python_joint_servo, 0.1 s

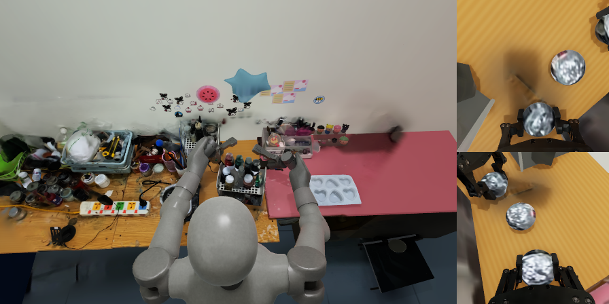R joints 46 23 -35 -45 4 14 63, 593 -119 23, 28 69 -67, 92 -39 0, 37. L joints -64 -2 46 -32 8 62 -56, 587 37 23, 13 -27 -96, -70 -70 10, 39. Camera -87 -15 1191, 56 2 -83, 0 -100 -3
right.servo_j([0.811, 0.398, -0.602, -0.791, 0.067, 0.240, 1.099])
right.gripper.move(0.037)
left.servo_j([-1.110, -0.039, 0.805, -0.554, 0.136, 1.082, -0.978])
left.gripper.move(0.039)

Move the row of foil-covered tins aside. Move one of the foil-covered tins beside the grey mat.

right.servo_j([0.808, 0.447, -0.585, -0.888, 0.079, 0.303, 1.129])
right.gripper.move(0.031)
left.servo_j([-1.140, -0.018, 0.827, -0.580, 0.142, 1.110, -1.022])
left.gripper.move(0.031)
